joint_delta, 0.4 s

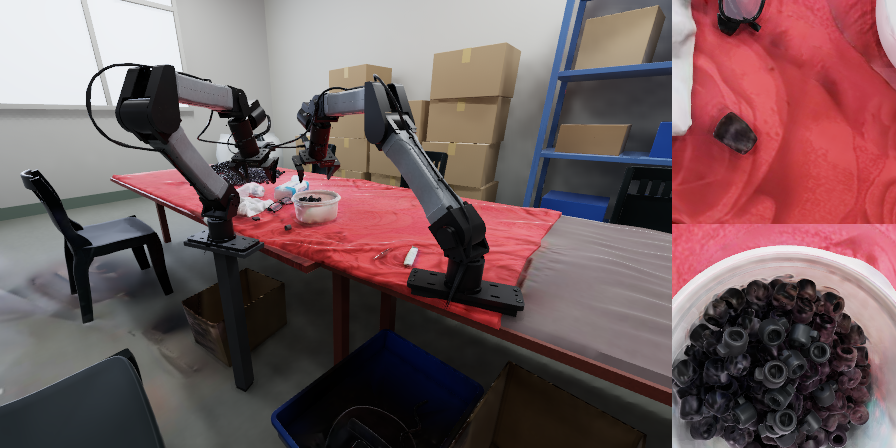R joints 59 137 136 -61 7 10, 312 181 148, 34 33 -88, 73 -68 2, 95. L joints 5 51 46 -62 0 0, 200 317 154, 40 3 -92, 8 -100 0, 96. Camera -543 -280 331, 86 38 -34, 41 -91 -1

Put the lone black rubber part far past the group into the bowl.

R479507624342431402501 L500500500500500500501
